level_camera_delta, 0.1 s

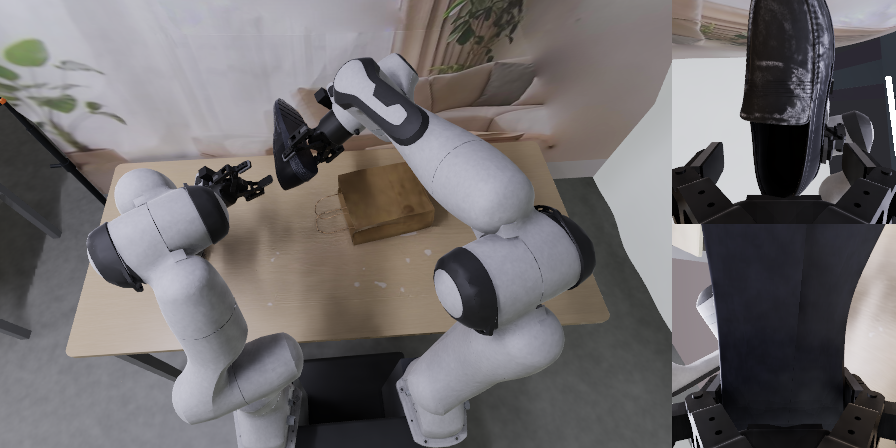R -97 748 612, -72 66 -21, 61 75 26, 71. L -205 814 630, 85 -47 23, -44 -88 -17, 85. Camera 1157, -1 86 50, 100 1 0

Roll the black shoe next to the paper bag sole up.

R475533466499498481460 L461510492493501528499
